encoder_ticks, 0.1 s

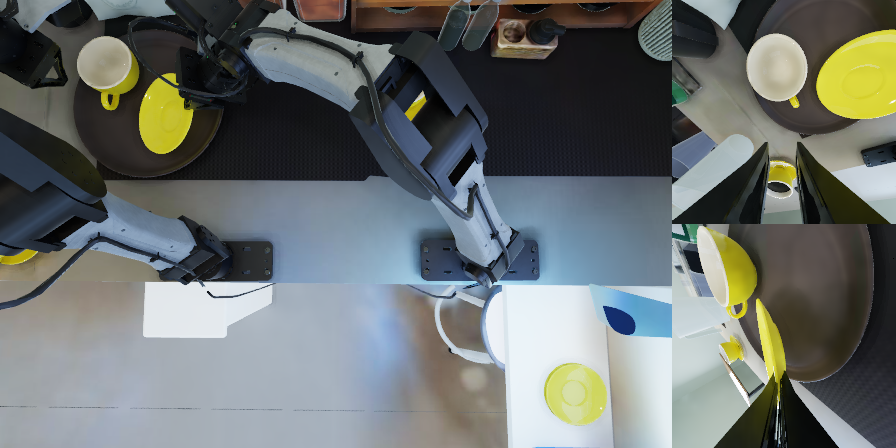R joints 52 127 100 -29 -34 56, 260 255 374, -16 70 -70, 5 -70 -71, 4. L joints 35 100 93 -78 -3 65, 274 430 457, 5 10 -99, -51 -85 -11, 29. Camera -4 -5 997, 10 3 -99, 0 -100 -3
2640,3497,3181,1719,1664,2682,4,2442,3183,3111,1159,2010,2790,29

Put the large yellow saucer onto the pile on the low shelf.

2632,3434,3185,1687,1668,2668,0,2442,3183,3111,1159,2010,2790,30
